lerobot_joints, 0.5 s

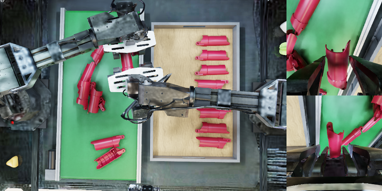R joints -5 24 -19 -21 69 -98, 111 58 172, 36 24 -90, -19 97 18, 58. L joints 25 25 -16 -1 93 -79, 164 77 140, -10 19 -98, 20 -96 -21, 37. Camera 10 -1 885, 3 3 -100, 2 -100 -3
{"right_j1.pos": -4.7, "right_j2.pos": 23.7, "right_j3.pos": -19.0, "right_j4.pos": -21.1, "right_j5.pos": 69.4, "right_j6.pos": -97.7, "right_grip.pos": 89, "left_j1.pos": 24.9, "left_j2.pos": 24.6, "left_j3.pos": -15.7, "left_j4.pos": -1.0, "left_j5.pos": 93.0, "left_j6.pos": -78.7, "left_grip.pos": 57}

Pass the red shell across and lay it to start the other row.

{"right_j1.pos": -5.0, "right_j2.pos": 23.6, "right_j3.pos": -19.8, "right_j4.pos": -21.5, "right_j5.pos": 69.1, "right_j6.pos": -97.2, "right_grip.pos": 91, "left_j1.pos": 25.0, "left_j2.pos": 24.3, "left_j3.pos": -15.9, "left_j4.pos": -1.0, "left_j5.pos": 92.9, "left_j6.pos": -78.5, "left_grip.pos": 0}
